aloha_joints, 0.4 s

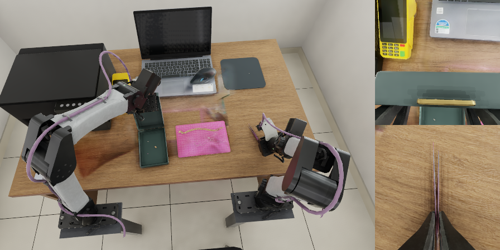R joints -30 78 19 -7 -25 -43, 236 -363 18, 52 19 -83, 32 -95 -1, 5. L joints -37 106 80 -42 -22 -36, 382 104 142, 52 8 -85, 8 -100 -4, 60. Camera -112 -42 858, 47 -2 -88, -8 -100 -2
[-0.641, 1.844, 1.405, -0.724, -0.383, -0.629, 0.67, -0.523, 1.356, 0.325, -0.126, -0.438, -0.749, 0.05]

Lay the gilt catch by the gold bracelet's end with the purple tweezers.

[-0.655, 1.758, 1.320, -0.635, -0.354, -0.566, 0.67, -0.523, 1.356, 0.325, -0.126, -0.438, -0.749, 0.04]
